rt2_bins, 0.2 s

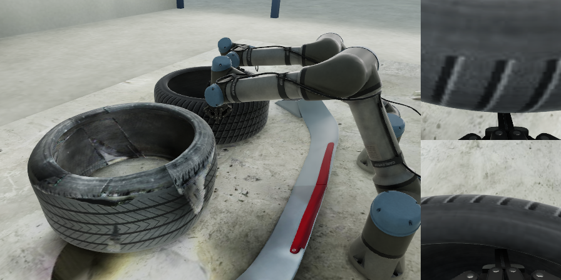R 794 -601 201, 0 -68 -73, -100 3 -3, 0. L 691 -91 163, 16 -28 -95, -86 -51 0, 0. Camera 201 1022 788, 37 -78 -51, -90 -43 0

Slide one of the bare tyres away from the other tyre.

0 128 128 129 127 128 128 255 127 129 126 128 128 128 255
